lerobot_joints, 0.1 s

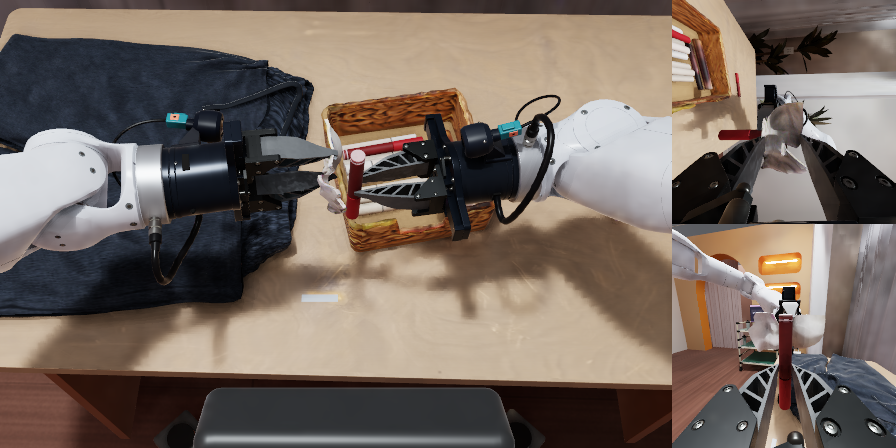R joints -8 -52 -37 -69 101 -41 70, 404 -17 215, -14 99 1, 99 14 0, 13. L joints 11 -31 21 -96 -146 34 -33, 399 20 249, 14 -99 -7, 0 -7 100, 38. Camera 8 3 851, 48 1 -88, 0 -100 -1
{"right_j1.pos": -8.4, "right_j2.pos": -51.5, "right_j3.pos": -36.5, "right_j4.pos": -69.1, "right_j5.pos": 100.7, "right_j6.pos": -41.1, "right_j7.pos": 69.7, "right_grip.pos": 16, "left_j1.pos": 11.2, "left_j2.pos": -30.9, "left_j3.pos": 21.2, "left_j4.pos": -96.4, "left_j5.pos": -145.8, "left_j6.pos": 34.3, "left_j7.pos": -33.4, "left_grip.pos": 46}

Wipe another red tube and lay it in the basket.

{"right_j1.pos": -8.4, "right_j2.pos": -51.6, "right_j3.pos": -36.5, "right_j4.pos": -69.1, "right_j5.pos": 100.7, "right_j6.pos": -41.1, "right_j7.pos": 69.7, "right_grip.pos": 0, "left_j1.pos": 15.3, "left_j2.pos": -34.1, "left_j3.pos": 22.4, "left_j4.pos": -91.7, "left_j5.pos": -142.1, "left_j6.pos": 32.6, "left_j7.pos": -37.8, "left_grip.pos": 0}
